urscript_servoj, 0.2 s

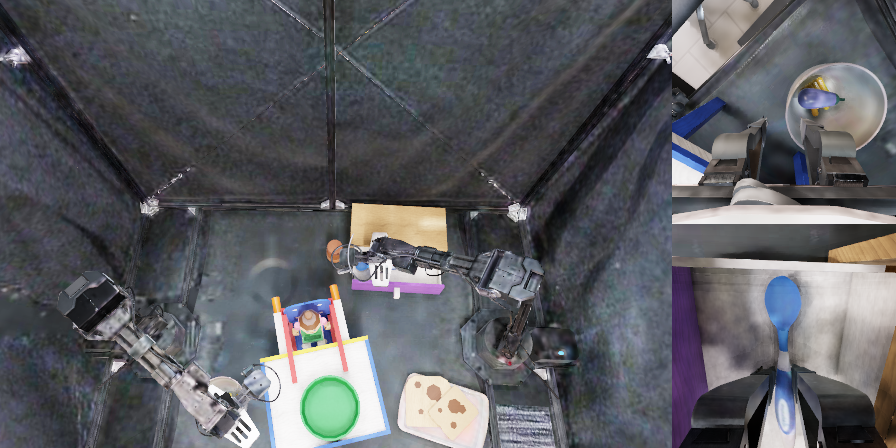R joints -29 14 19 -10 53 -23, 222 -145 36, 15 -2 -99, 99 -1 15, 9. L joints -38 -2 20 0 73 -90, -206 213 142, 0 1 -100, 64 77 1, 34. Camera -231 -23 1260, 43 1 -90, 2 -100 0
servoj([-0.5079, 0.2440, 0.3355, -0.1806, 0.9180, -0.4083]) # right
rq_move(219) # right
servoj([-0.6585, -0.0344, 0.3436, 0.0081, 1.2697, -1.5704]) # left
rq_move(124) # left

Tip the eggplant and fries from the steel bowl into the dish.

servoj([-0.4952, 0.1409, 0.3563, -0.1692, 0.9925, -0.4118]) # right
rq_move(255) # right
servoj([-0.6675, 0.0142, 0.3969, 0.0131, 1.2055, -1.5819]) # left
rq_move(121) # left
